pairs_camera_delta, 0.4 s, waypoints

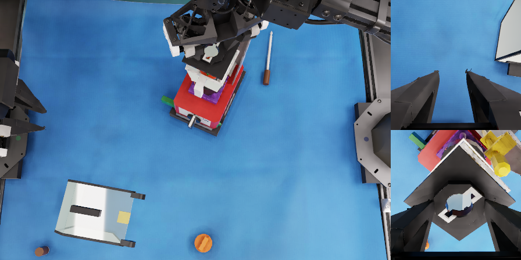R 28 -136 576, -4 22 97, 94 -32 11, 46. L -264 -19 580, 49 20 85, 1 97 -23, 24. Camera 790, 1 -22 -97

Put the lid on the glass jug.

R: position x=+2 y=+4 z=+9 rotation rx=+0.0 ry=+0.6 rz=+0.4 grip=-45 | L: position x=+0 y=+0 z=+0 rotation rx=+0.0 ry=+0.1 rz=+0.0 grip=+1
